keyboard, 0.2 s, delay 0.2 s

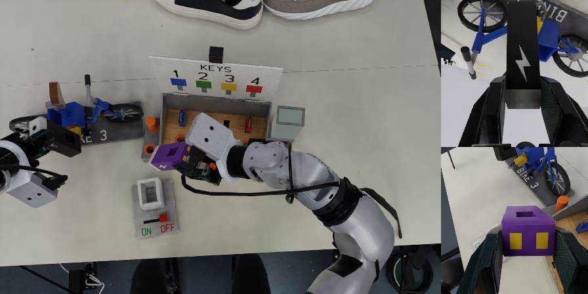R -62 642 161, -82 53 21, 35 17 92, 38. L -302 649 194, 15 79 60, -88 38 -29, 26. Camera 835, 0 96 27, 100 0 0

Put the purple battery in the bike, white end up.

R> d15 r3 w5 k1 e3 j5 x38 L> d23 f5 s5 k4 q1 l3 x26
